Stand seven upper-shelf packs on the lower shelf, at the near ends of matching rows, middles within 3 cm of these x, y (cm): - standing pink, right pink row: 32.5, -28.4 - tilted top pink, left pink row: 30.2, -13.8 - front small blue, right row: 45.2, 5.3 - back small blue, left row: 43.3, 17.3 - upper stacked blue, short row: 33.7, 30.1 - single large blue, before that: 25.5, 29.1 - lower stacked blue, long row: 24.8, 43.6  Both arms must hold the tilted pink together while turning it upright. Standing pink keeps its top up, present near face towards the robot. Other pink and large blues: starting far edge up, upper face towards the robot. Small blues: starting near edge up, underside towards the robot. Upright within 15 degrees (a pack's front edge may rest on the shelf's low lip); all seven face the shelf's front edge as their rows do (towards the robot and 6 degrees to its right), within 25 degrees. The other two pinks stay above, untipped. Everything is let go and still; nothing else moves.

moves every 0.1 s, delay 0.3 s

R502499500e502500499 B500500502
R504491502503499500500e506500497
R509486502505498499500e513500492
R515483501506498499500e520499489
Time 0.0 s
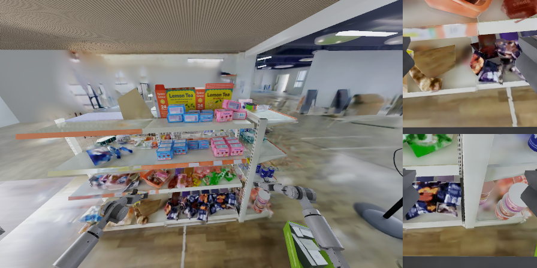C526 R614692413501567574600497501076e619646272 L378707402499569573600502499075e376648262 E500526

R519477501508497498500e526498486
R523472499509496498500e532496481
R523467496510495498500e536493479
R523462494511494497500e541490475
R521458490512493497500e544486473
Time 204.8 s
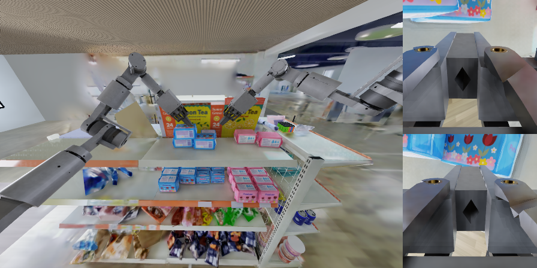C526 R526557406442578524581556516000e628516337 L481557406561579511579439493000e396538351 E500526

B509517500
B509517500
B509518500
B510518500
B510518500
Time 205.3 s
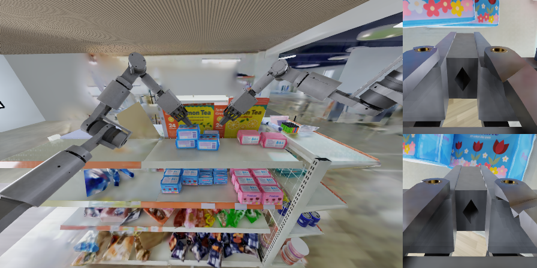C525 R529561409442578524581556516000e630521340 L483562409561579510579439493000e398543354 E500526

B510518501
B510517500
B510517500
B510517500
B509517500
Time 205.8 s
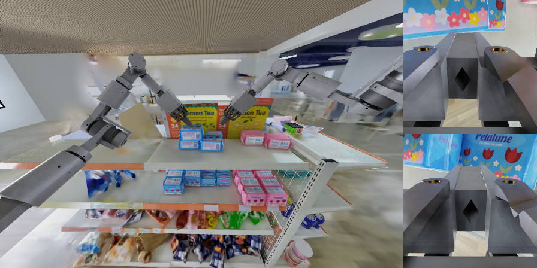C526 R527560406442578524581556516000e628519337 L481560406561579510579439493000e396541351 E500526

B509518501
B509518500
B510518500
B510518500
B510517500
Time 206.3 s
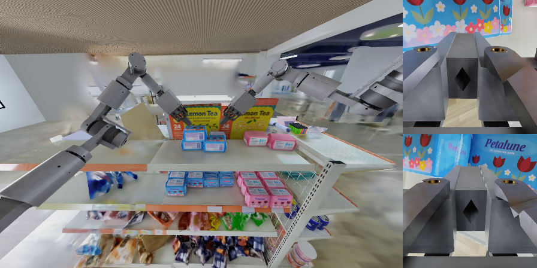C526 R527560408441578523581556517000e630519340 L482560407561579511579439494000e397541351 E500526

B510517500
B510517500
B510517500
B510518501
B509518501
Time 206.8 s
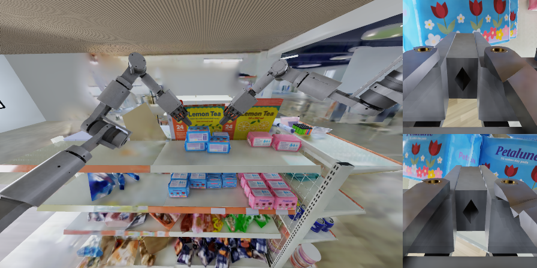C526 R527558407441578523581556518000e629517340 L481558406561579511579439494000e397539350 E500526

B509518500
B509518500
B510517500
B510517500
B510517500
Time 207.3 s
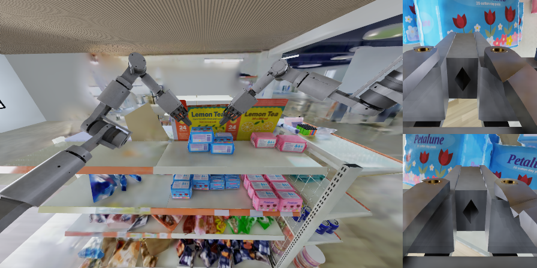C526 R526559407442578524581556516000e628518338 L481560406561579510579439493000e396540351 E500526

B508513500
B505509500
B503505500
hold
hold
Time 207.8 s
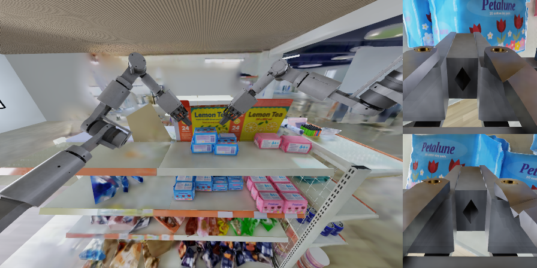C526 R527559407441578523581556517000e629518338 L481559406561579511579439493000e397540350 E500526

hold
R500505504500499500500 L500505504
R500509509 L500510507501499499500
R500510510499499500500 L500511508
R500510509 L500511508
R500511509499499499500 L500510508500499500500
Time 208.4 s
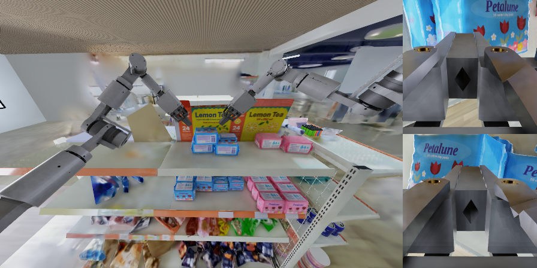C525 R527563410441578523581556517000e628521341 L482563408561578511579439493000e397543352 E500526

R500511509 L500511508
R499511508499499500500 L500512509500499500500
R500511509 L500510508501498499500
R500512505 L500511504
R500514501 L500514501
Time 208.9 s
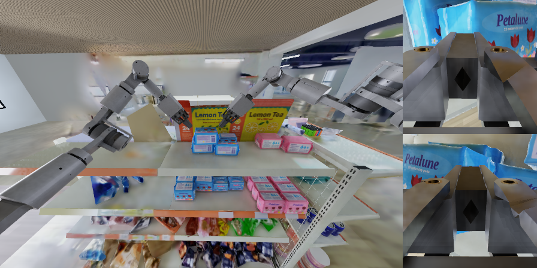C525 R528568415442579521581555518000e625524343 L482568413561578512579439494000e397547353 E500526

R500514500 L500515501
R500514500 L500515501
R500514501 L500515500
R500514501 L500514500
R495510500 L505510501
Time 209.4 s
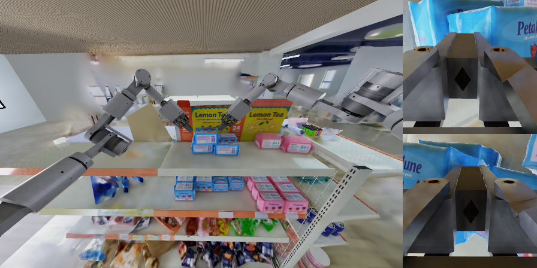C525 R527575416441579520581556519000e624528344 L483575414562578514579439494000e395553353 E500526

R490505499 L510505501
R489503499 L512502500
R490502499 L511502501
R491502500 L510502501
R493502500 L507501500
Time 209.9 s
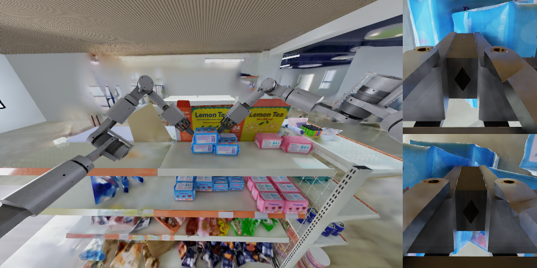C525 R525579416441578520581556518000e624530345 L486580414562578513579438494000e396556353 E500526

R495501499 L504501500
R497494497 L503494499
R498488496 L502488497
R498487495 L502486496
R498486495 L501485496
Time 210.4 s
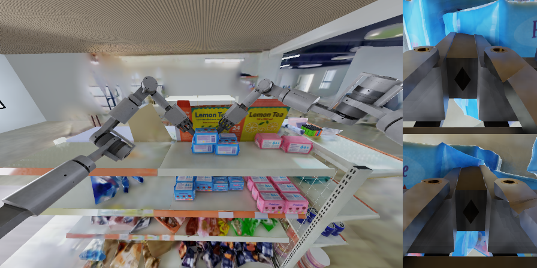C525 R524580417443579521582555517000e622529345 L487581415561578514579439495000e398555353 E500526

R498485495 L501486496
R498490496 L501490498
R498496498 L501496499
R498499499
R498499499
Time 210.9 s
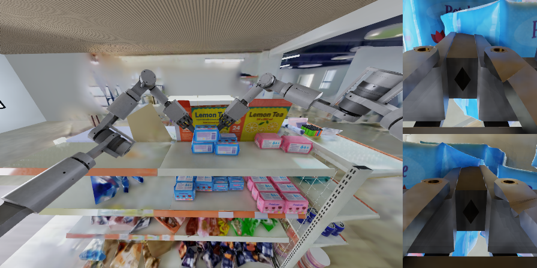C525 R524574415443579521582555517000e621527344 L487574413561578514579439495000e399551353 E500526

R498499499
R498499499
R498499498
R498499499
R498499499
R498499499
R498499499
R498499498
R498499499
R498499499
R498499499
R498500499
R498500492499499501500 L501499495499500499500
R498499486498499501500 L501500489498501497500
R498499485498500500500 L501500486498501496500
R497499485498500500500 L501501486498500497500
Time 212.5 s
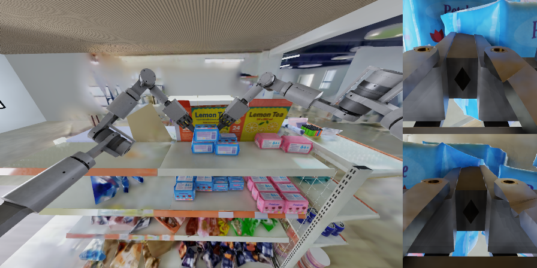C525 R524574414443579520582555516000e622526344 L488574412561578513579439495000e398552353 E500526

R498499485 L501501487498500497500
R498500485498500501500 L501501487498501496500
R498499485497500501500 L500501486497501496500
R498499485 L500500487498500496500
R498499485498499500500 L501500487498500496500
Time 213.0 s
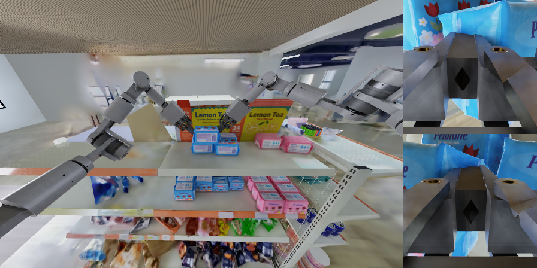C525 R523574407443580518582555514000e626525343 L487574404566575510575434496000e394558353 E500526

R498499485 L501501487498500497500
R497499485498500501500 L501501486498500497500
R498499485498500501500 L501500486498501496500
R498499485498500501500 L501501487498501496500
R497499485498500501500 L501501487498500497500
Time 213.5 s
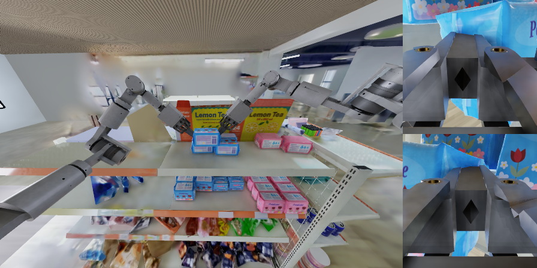C525 R523574399443581515582556512000e629525342 L487575397570571507572430498000e389565353 E500526

R497499485498500500500 L501501486497500497500
R498498485498500500500 L501500487498500496500
R498499485497500501500 L501500487498500496500
R497499485 L501501487498500496500
R497499485498500501500 L501500486498500496500
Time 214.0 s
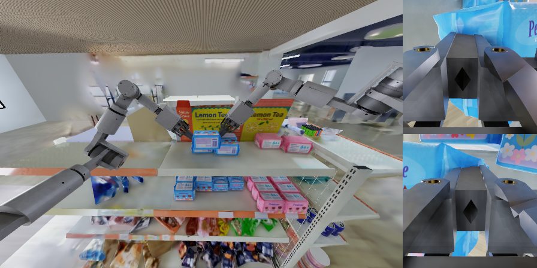C525 R523574392443582512582556510000e632524341 L487575390574567503567426500000e386571352 E500526

R498499484498500501500 L501500486497500497500
R498499484498500501500 L501500487497500497500
R497498485498500500500 L501500486498500496500
R497498485498500500500 L501500486498500496500
R497499485497500501500 L500500487498500496500
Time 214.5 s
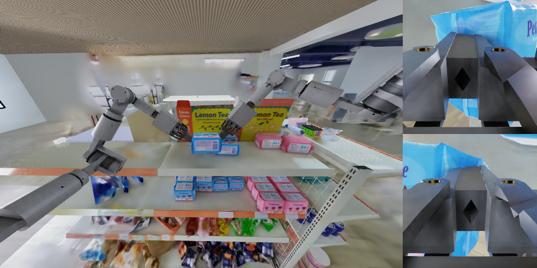C525 R523575384443582510582557507000e635523340 L487575382578563500563422503000e383578351 E500526

R497499486 L501500487498500496500
R497498485498500501500 L501501487498500497500
R497498485 L501500486497500497500
R497498485498500501500 L501499486497500496500
R498499485497500501500 L501500486498500496500
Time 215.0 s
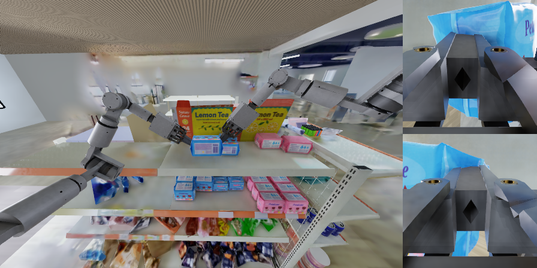C525 R523575377443582507582557504000e636522339 L487576375582558498558419505000e380584348 E500526

R497499485 L501500487498500496500
R497498484498500501500 L501500486498500496500
R497498485498500501500 L501500487498500497500
R497499485497500501500 L501500487498500497500
R497499485 L501500486497500496500
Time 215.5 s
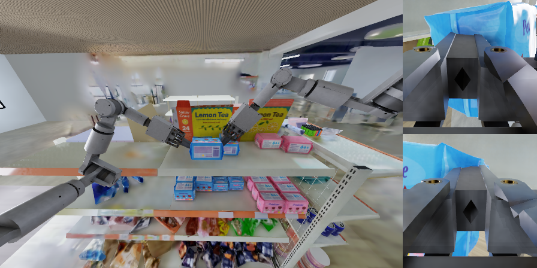C525 R522575369443582504582557502000e638522338 L487575368585552496553415508000e377591346 E500526

R497498485498500501500 L501501486497500496500
R497498485498500501500 L501501487497499497500
R497498485498500501500 L501501486498499497500
R497498485497500501500 L501500486498500496500
R497499485497501501500 L501500487497500496500
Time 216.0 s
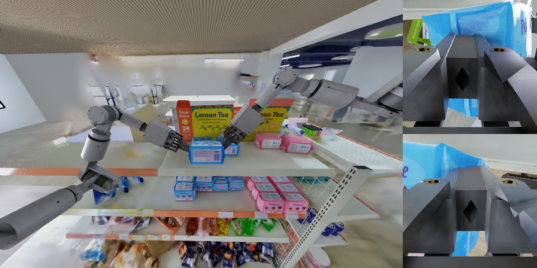C525 R522575361443582501582557499000e640521337 L487576360588547494547413512000e375597343 E500526

R497499485 L501501487497500497500
R496502487498500502500 L501504488498500497500
R496505488498500503500 L501507489498500497500
R497506488498500502500 L500509489
R497506489498500502500 L500508489498499498500
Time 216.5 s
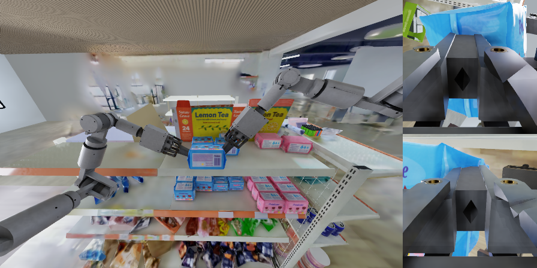C525 R522576355443582498582557497000e642521336 L487577353590542492543411515000e373603339 E500526

R496506488498500503500 L501508489498499498500
R496507488498501502500 L501509490498500498500
R497506489498501502500 L501509490498500498500
R497506489498500503500 L501508490498499498500
R496508493499500503500 L501510493
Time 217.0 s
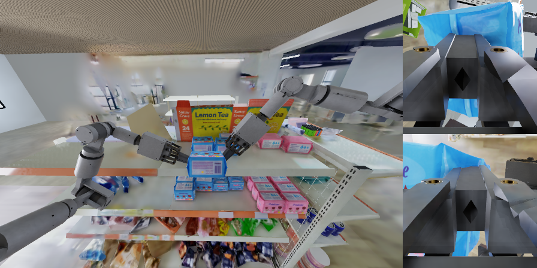C525 R522581348441581496581559495000e645523336 L487582347592539491540410517000e372610334 E500526

R496510496 L500513496
R496511497499500503500 L500513498498500500500
R496511497499500503500 L501513498
R497512497499501503500 L501513498
R497511497499501503500 L500513498
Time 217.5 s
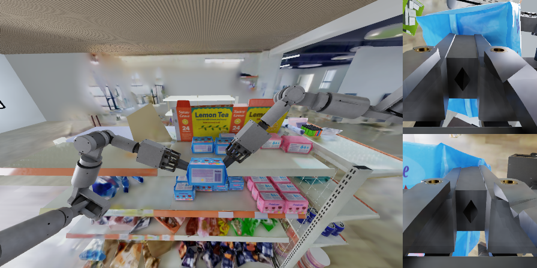C525 R522587345439579494579561493000e648526335 L486587344592538491539410519000e370617328 E500526

R497511498 L500513497
R497511497500500503500 L501513498
R497511497500500503500 L501513498
R497511498499500503500 L500513498499500500500
R496511498499500503500 L500513498
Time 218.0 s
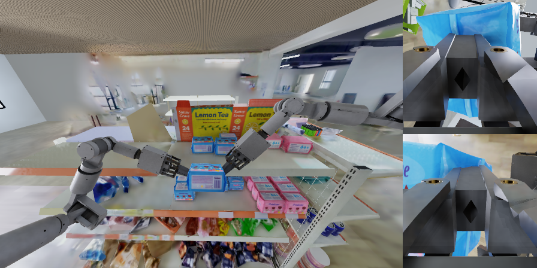C525 R521595344436577494577563493000e651531335 L486595342592538491539410520000e369621324 E500526

R497512498499501503500 L501513498499500500500
R497511498499501503500 L501513498
R497511498 L501513498499500501500
R497511498500500503500 L500513499
R497511499500500503500 L500513499
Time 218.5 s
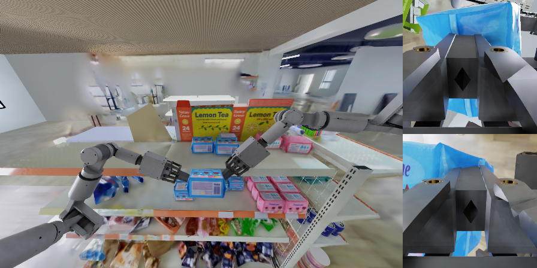C525 R521602343433574494575566492000e653536335 L486602341592538490539410520000e368625319 E500526

R497511499499500503500 L501513498
R497511498499501503500 L501513498
R497512498e502503499 L500513498499500500500
R497512498500501503500e502503500 L500513498
R497511499500500503500 L501513498
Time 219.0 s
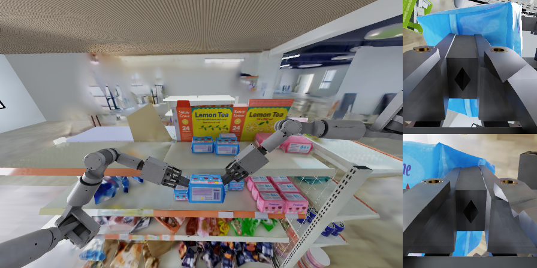C525 R521609342431572494572569492000e655540335 L486609341591539490540411520000e367628314 E500526

R497512499499500503500 L501514498499500500500
R497512499499501503500 L500513498
R497511498 L500512499
R497511499501500503500 L501513499500500500500
R497512500502500504500 L501514499502500500500
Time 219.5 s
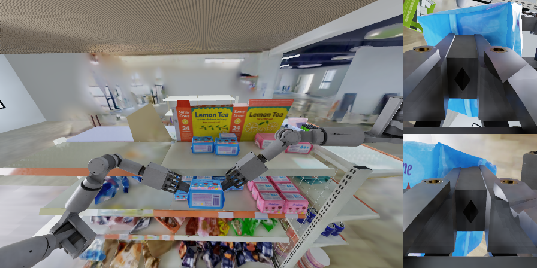C525 R521617341428569494570571491000e657544335 L486616340591540490541411521000e366631309 E500526

R498512500503501504500 L501513500503500500500
R498511500503501503500e502503499 L501513500503500500500
R497511500503500503500 L501513500
R497511500503500504500 L500513500502500500500
R498512500503500504500 L500513499503500500500
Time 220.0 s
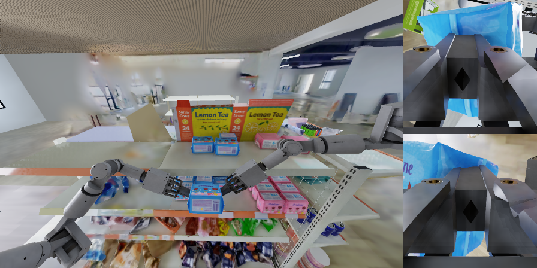C525 R520625341425566497566575494000e659549334 L486624340591541491542411517000e365634304 E500526

R498512500503500503500 L501513499503499499500
R498512501505500504500 L501512501505499499500
R498512502508500505500 L501513502507500499500
R498512502509500504500e497497502 L501513502508500499500
R498511502509500504500e494494504 L500512502508500499500
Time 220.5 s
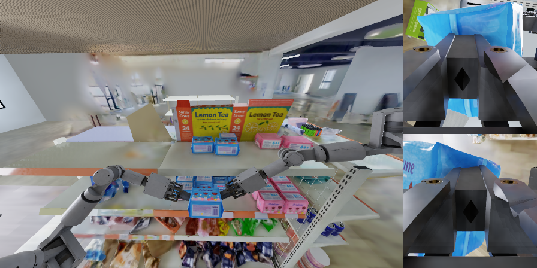C525 R520631341421562502562579499000e660552334 L485631340591541494541410511000e364637298 E500526

R497510502510499505500 L500512502508500498500
R498511503511498505500 L501513503509500498500
R498512503511498505500 L501513503509499499500
R499513502511499505500 L501512502510499499500
R499513502510499505500 L501513502510500498500
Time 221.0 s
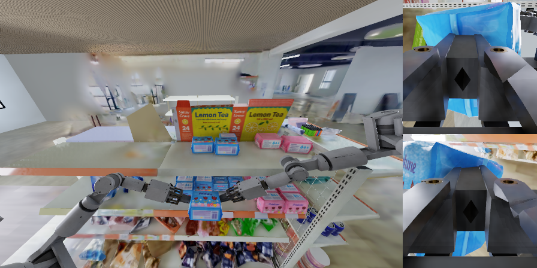C525 R520639343417554512555582516000e662559332 L485639342592539501539408493000e363640290 E500526

R499514502510498505500e508534487 L501512502509501498500
R499513502510498504500 L500512503510500499500
R499513502510498504500 L501512503511500499500
R499513502511498504500 L501513502510500499500
R499513502512499504500 L500513503510500500500
